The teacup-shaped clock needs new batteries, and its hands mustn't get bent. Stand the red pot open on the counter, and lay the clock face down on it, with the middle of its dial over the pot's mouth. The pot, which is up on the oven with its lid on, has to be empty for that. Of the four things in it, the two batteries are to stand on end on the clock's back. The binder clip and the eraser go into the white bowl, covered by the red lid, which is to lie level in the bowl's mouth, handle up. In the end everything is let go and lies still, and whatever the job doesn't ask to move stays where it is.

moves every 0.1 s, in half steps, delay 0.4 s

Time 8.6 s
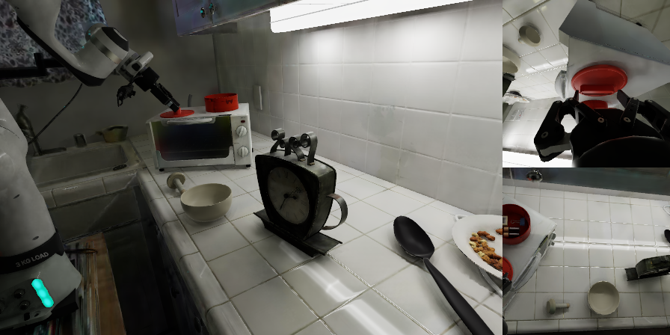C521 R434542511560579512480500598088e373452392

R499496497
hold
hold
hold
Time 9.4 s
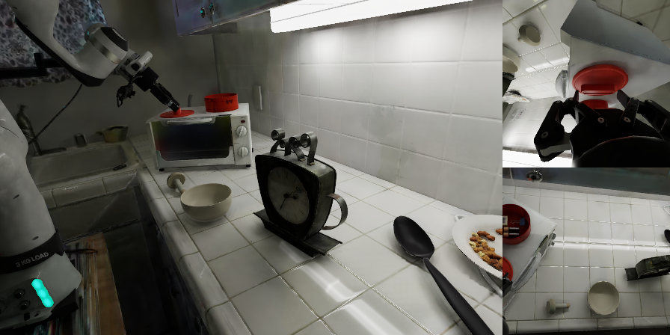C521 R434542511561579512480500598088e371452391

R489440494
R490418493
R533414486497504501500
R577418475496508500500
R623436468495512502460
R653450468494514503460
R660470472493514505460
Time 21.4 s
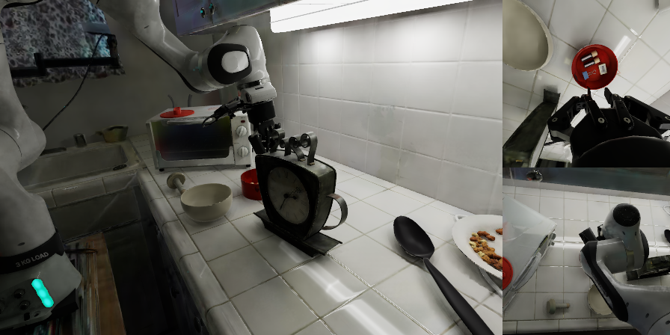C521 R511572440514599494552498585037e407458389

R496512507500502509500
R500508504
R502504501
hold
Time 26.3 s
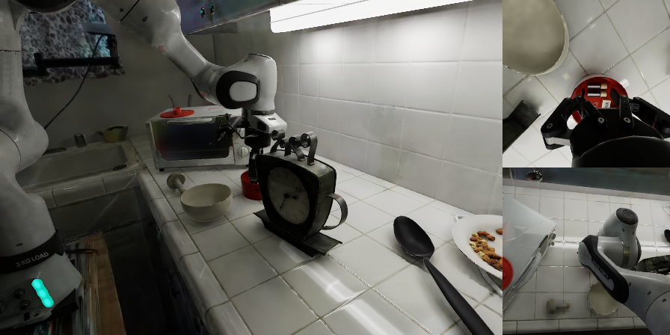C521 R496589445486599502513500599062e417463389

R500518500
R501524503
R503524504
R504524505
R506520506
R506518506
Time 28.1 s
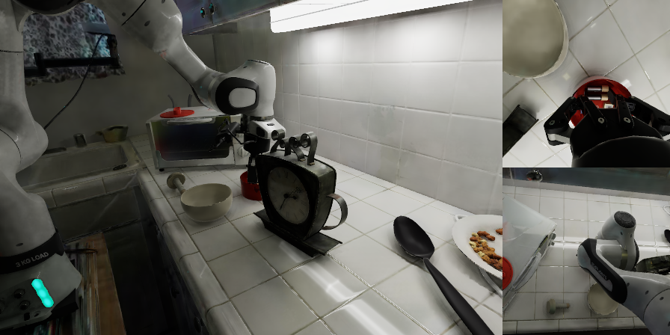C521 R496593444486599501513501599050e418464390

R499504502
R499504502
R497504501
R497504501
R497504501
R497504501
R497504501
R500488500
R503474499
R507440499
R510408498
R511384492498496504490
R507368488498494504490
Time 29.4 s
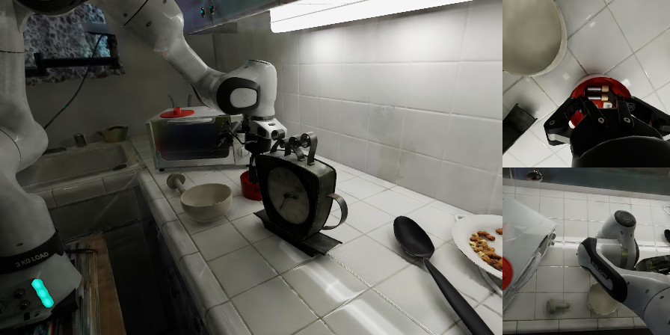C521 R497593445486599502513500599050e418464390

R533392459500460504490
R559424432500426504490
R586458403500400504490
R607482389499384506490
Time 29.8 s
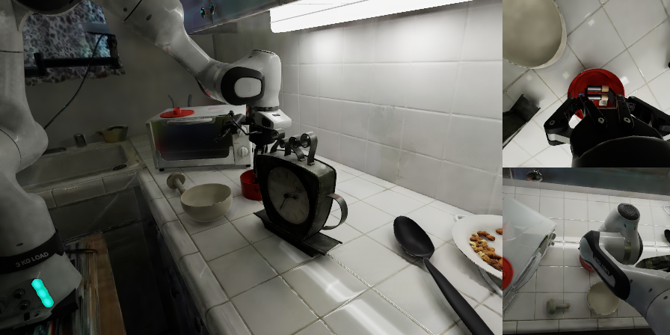C521 R501584445487599501513501599050e418464389

R616496389499376506490
R622498395499374506490
R624496399499372506490
R623492400499372506490
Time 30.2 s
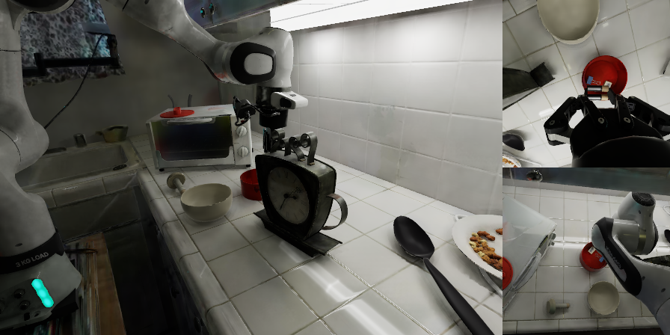C521 R512576434488599495473501596050e420465387

R623488400497372505490
R626486400497372505490
R618490406497378505490
R611496414499386506490
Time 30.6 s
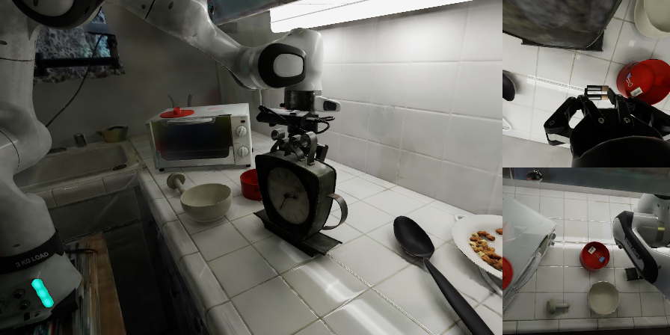C521 R531579418493599488421502562050e429472383

R582512440500414504490
R558526463503440504490
R534534487504464502490
R521534502503478499490
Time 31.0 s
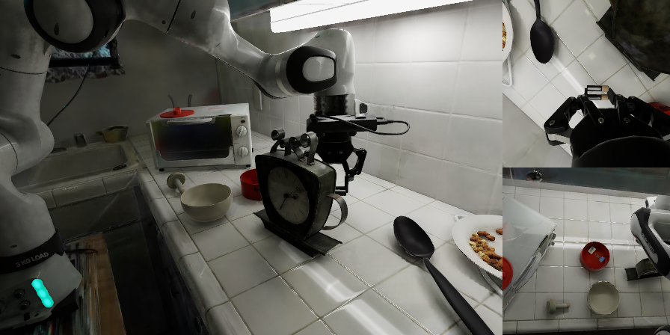C521 R549582403501599484400502505050e438480379

R514522508503486499490
R511510506504492497490
R511498506504494497490
R509494505502494496490
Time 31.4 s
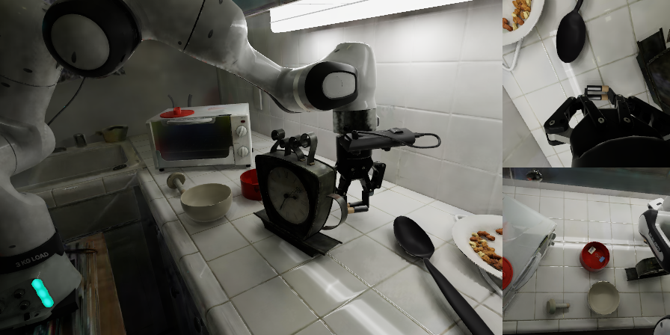C521 R555590397502599484401499483050e443487377

R507496504501494498490
R505498503501494498490
R505498503503494499490
R504498505
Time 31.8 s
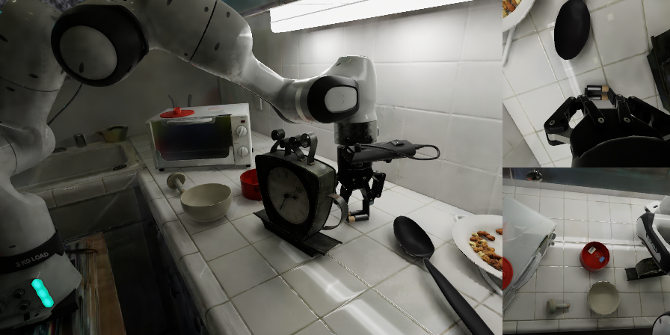C521 R555594398502599484402499482050e445489377

R504498505
R504498505
R504498505503494499520
R503500504503496499520
R501498503503498499520
R502494501503498499513
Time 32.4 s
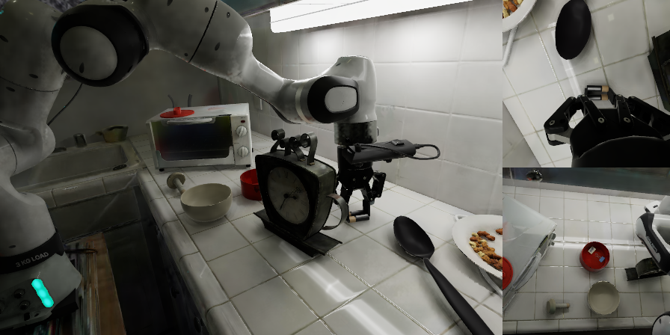C521 R556594398503599484402500481050e445489377

R501484498
R501484498
R498484499
R497486501
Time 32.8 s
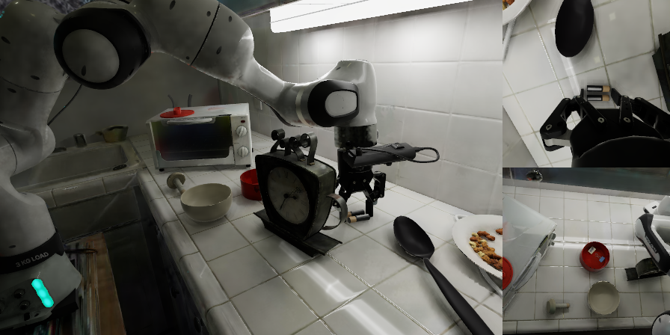C521 R556596398503599485402500479070e445490377

R495490502
R493492501
R493494501
R491498500
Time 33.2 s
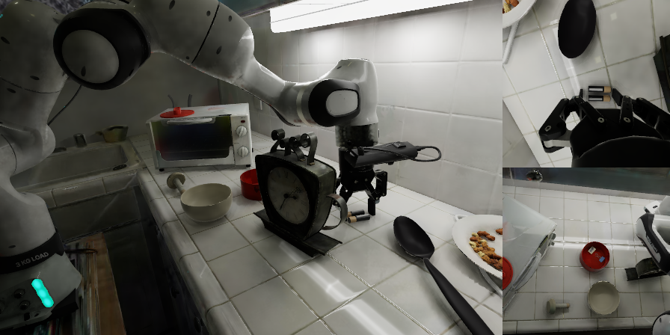C521 R557595398504599486402501479070e445490376

R491500500
R491500500
R489502499
R492500498
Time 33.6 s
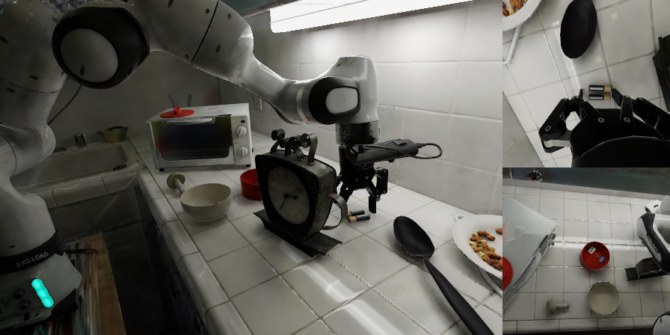C521 R557594398504599486402501479070e445489376

R492500498
R495498497
R496498498
hold
hold
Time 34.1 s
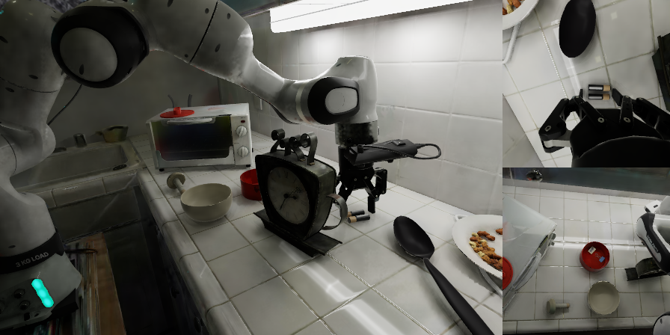C521 R557594399504599486402501479070e445489376

hold
hold
R501482498
R503462499
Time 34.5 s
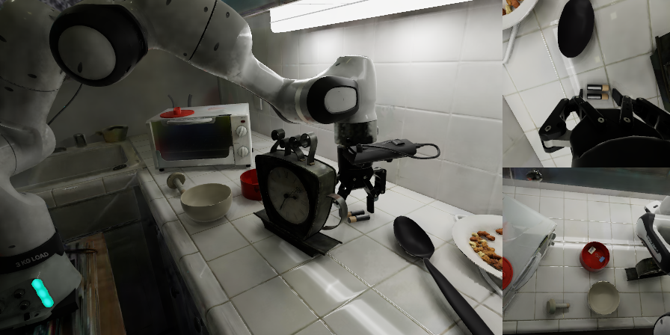C521 R556594398503599486402500479070e444488376

R500426500
R498398504
R473402529501508498500
R449418552504514497500
R413454583506522497460
R383482601509530496460
R366498612510534494460
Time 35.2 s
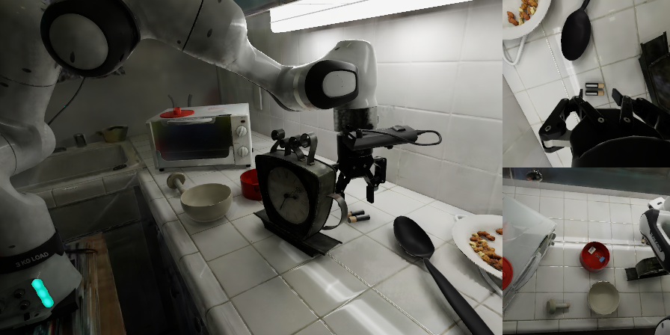C521 R555582399503599486402500480070e441483377

R360502614509536491464
R360500609508536489474
R361496607508536489484
R368494604509536487494
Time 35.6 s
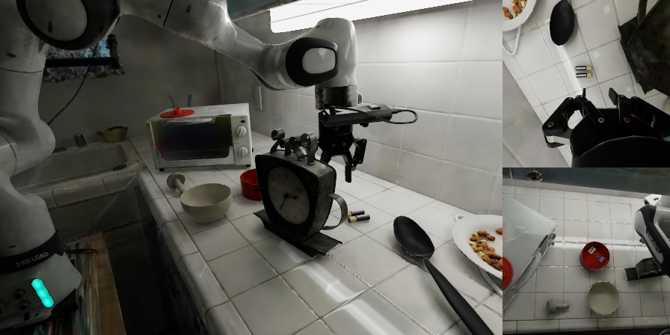C521 R541576413501600491401500490047e432474380

R373492602511536488500
R401492579508530489500
R428490559506524489500
R466490534506516489500
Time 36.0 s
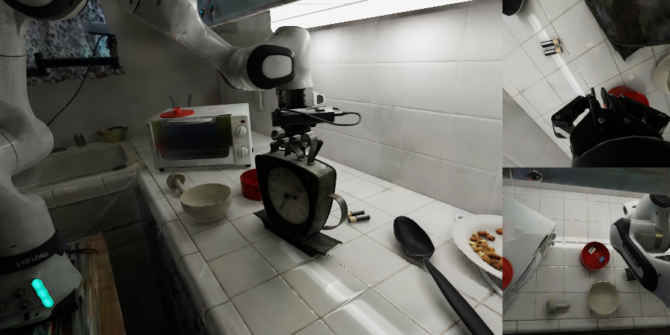C521 R520577430501600495400501506020e420465384

R491492520505512491500
R507494513505508491500
R514494512504506493500
R516494513504506493500
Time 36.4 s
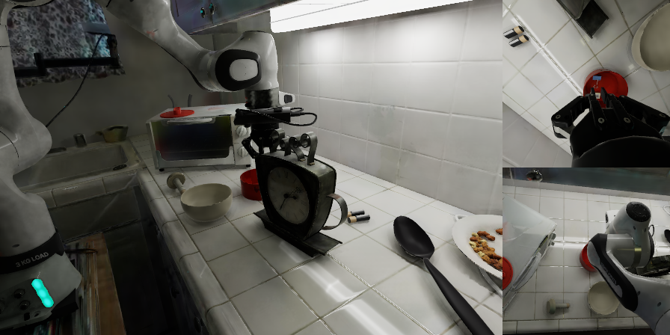C521 R505577440502600497401503516020e411460387

R518492514504506493500
R514494512504504493500
R510496507
R504498505
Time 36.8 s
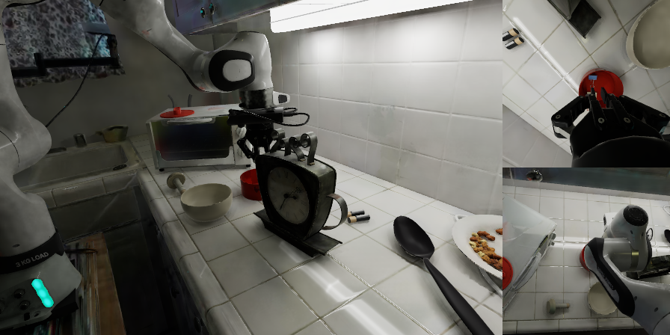C521 R505577440503600498402503518020e409459387

hold
hold
hold
hold
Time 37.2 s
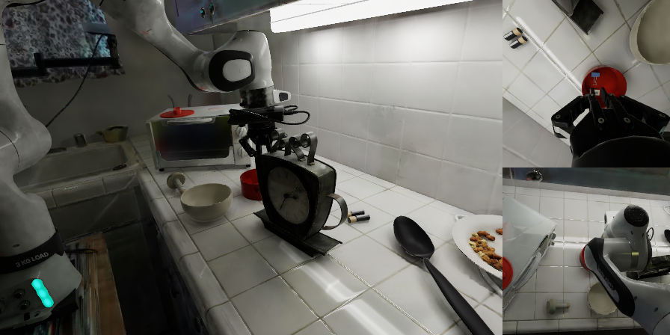C521 R506576441506600499402506520020e409459387

R493500501500504500508
R488500501502508501508
R491498500502508501506
R493498501
R495508502
R496518503
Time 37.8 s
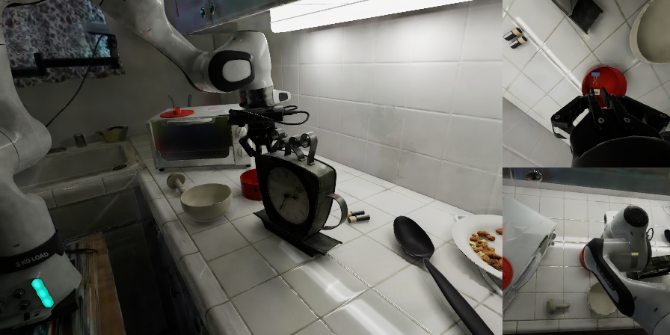C521 R506576441506600499403506522029e409458387

R497538501
R501556503
R504566500
R510574498
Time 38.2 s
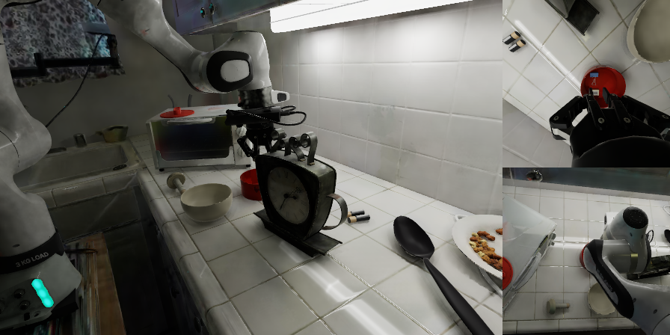C521 R505577441506600499403506524029e408458387

R514564499
R515552497
R516534500
R514522499
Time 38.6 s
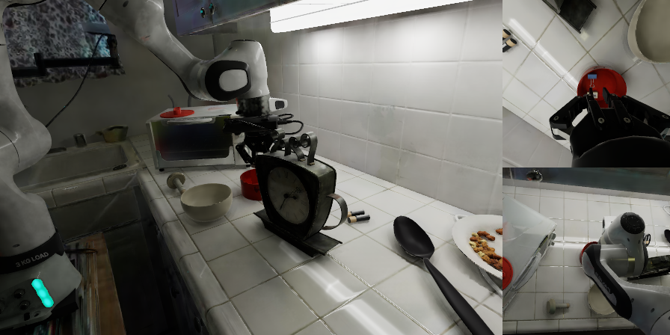C521 R504583441506600500403505525029e410459387

R513514500
R513510500
R513510500
R514510499
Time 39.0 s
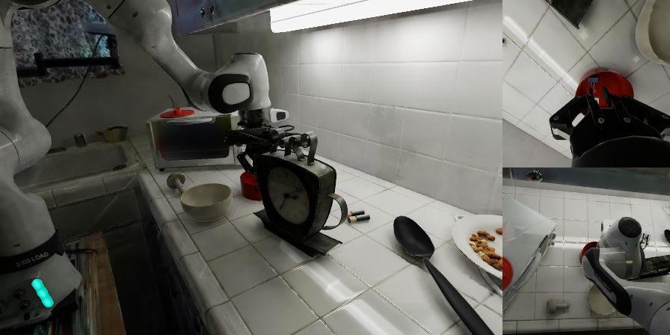C521 R504588441505600501403505525029e414461387

R513510500
R512508502
R510504503
R507502504
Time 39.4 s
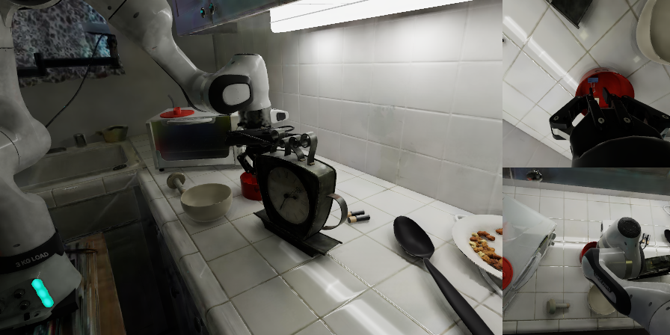C521 R504589441506600500403505524029e414461387

R504498502
hold
hold
R496498498
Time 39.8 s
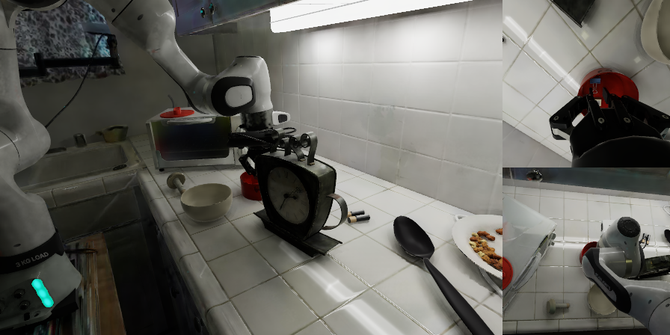C521 R506590441506600500403505524029e415462387

R495498497
R495498497
R495498497
R495498497
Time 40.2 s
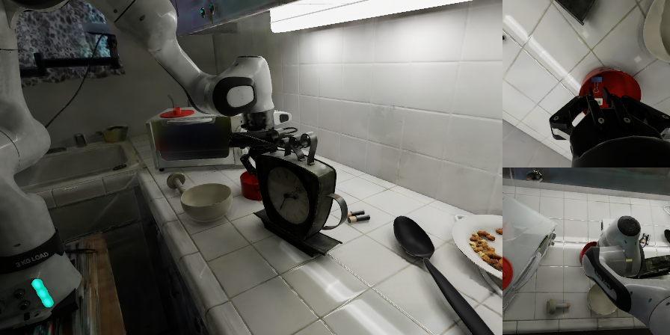C521 R506590441506600500403505524029e416462387

R495498497
R495498497
R495504497
R495508497
R495518497
R495526497
R496526498
R498524499
R502518501
R504514502
R504510502
R505508503
R505508503501500498472
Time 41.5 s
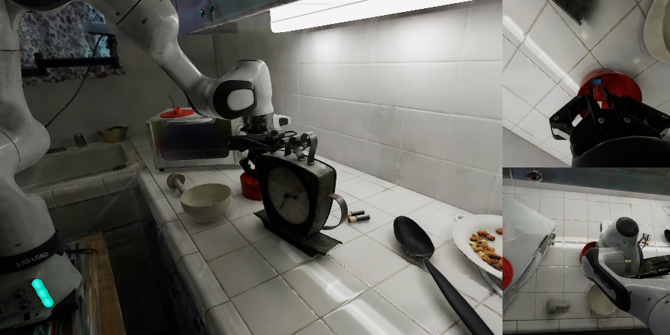C521 R505593441504600499403504524029e417463387

R505508503501500498472
R505508503501500498475
R505506503501500498485
R504506502501500498490
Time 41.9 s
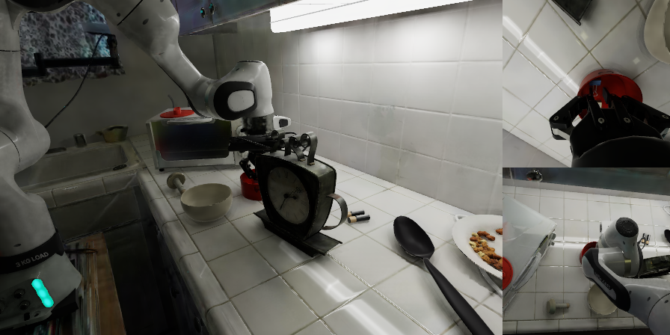C521 R505593441504600499403504524026e417463387

R502506501500500500490
R499506502500500500490
R499506502
R499506502
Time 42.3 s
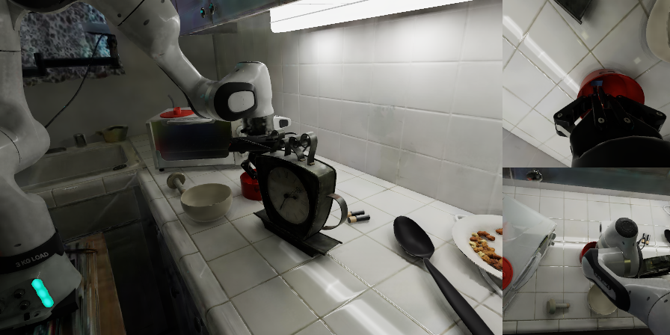C521 R506593441505600499403505524011e417463388

R499506502
R499506502
R499506502
R499506502
R499506502
R499506502
R499490502
R497474501
R497442501
R495408502
R489380499
R480360496
R436384468
R395416442500494504490
R356450414500494504490
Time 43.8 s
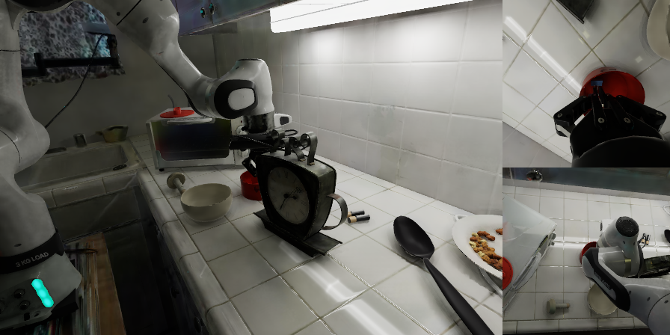C521 R507588441507600500404507526011e415462388

R331472392498496504490
R329478384
R335478385
R365476405498496495490
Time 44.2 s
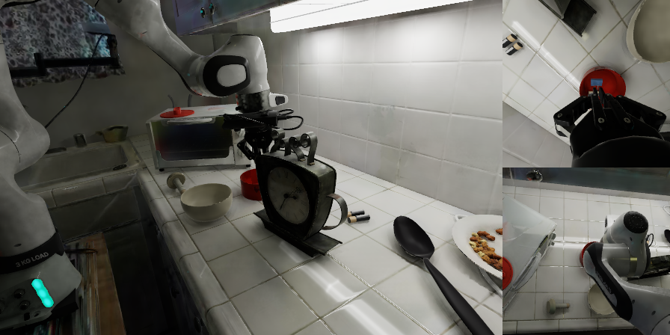C521 R500577438505600501403505526011e402456387

R394476427499496493490
R430476456501496494490
R459478476503496495490
R477480488502496496490
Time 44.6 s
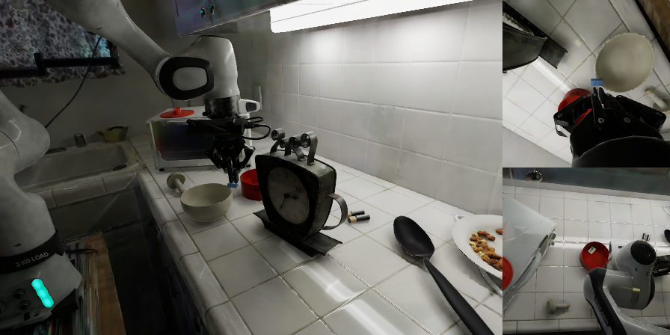C521 R479578424502600499403503526011e383452386

R485484494504496497490
R488484496504494497490
R488486498504494497490
R490486497
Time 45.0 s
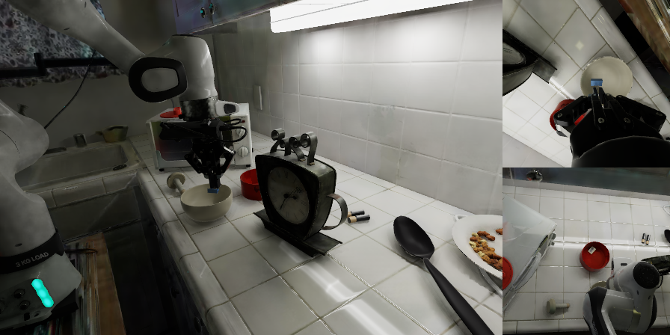C521 R472577418504600498404505526011e372451385

R491488495
R495492497
R496496498
hold
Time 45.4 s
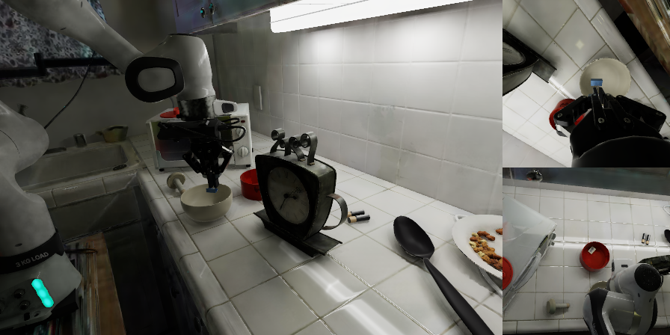C521 R471576418505600499403505524011e370451385

hold
R499504502
R499504502
R499504502
